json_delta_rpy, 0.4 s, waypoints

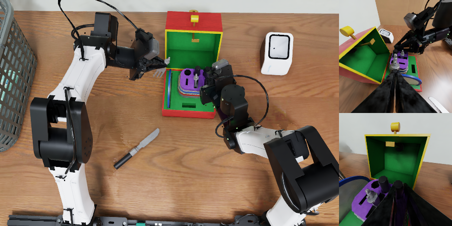R 446 -85 126, 92 29 -25, 30 -96 0, 16. L 446 52 175, 6 -91 -42, -100 -7 -1, 5. Camera 27 26 893, 35 1 -94, 0 -100 -1

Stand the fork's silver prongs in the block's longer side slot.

{"right": {"position": {"x": 2.9, "y": 2.0, "z": -5.3}, "rotation": {"roll": -0.7, "pitch": 0.7, "yaw": 0.5}, "grip": 0.00}, "left": {"position": {"x": -0.1, "y": 0.0, "z": 0.1}, "rotation": {"roll": 0.0, "pitch": 0.2, "yaw": 0.0}, "grip": 0.00}}
